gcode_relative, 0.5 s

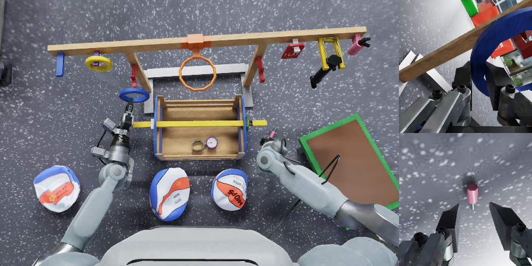R 404 -316 65, 44 -25 -86, 50 86 1, 34. L 516 261 244, 99 -12 -13, 5 -50 87, 15. Camera 155 -8 1213, 24 1 -97, 0 -100 -1

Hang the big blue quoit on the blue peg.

T1 G91 G1 X0.0 Y0.0 Z0.0 A0.0 B0.0 C0.0 S34.7
T2 G91 G1 X-13.3 Y-1.3 Z-0.2 A0.0 B0.0 C0.0 S2.2
